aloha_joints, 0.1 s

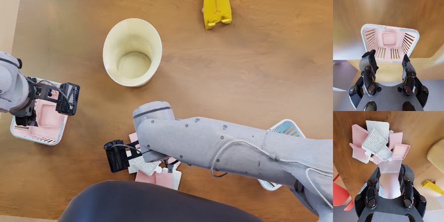R joints -5 -87 -21 -90 -30 -28 66, 292 63 96, 4 3 -100, 82 57 5, 53. L joints -8 -10 34 -117 40 -33 -51, 272 365 128, 0 0 -100, -98 -18 0, 69. Camera 195 12 1055, 17 6 -98, 30 -95 0
[-0.136, -0.179, 0.592, -2.035, 0.700, -0.569, -0.882, 0.57, -0.095, -1.516, -0.368, -1.570, -0.530, -0.486, 1.159, 0.44]

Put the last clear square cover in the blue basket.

[-0.136, -0.179, 0.592, -2.035, 0.700, -0.569, -0.882, 0.57, -0.074, -1.399, -0.363, -1.666, -0.506, -0.411, 1.183, 0.29]
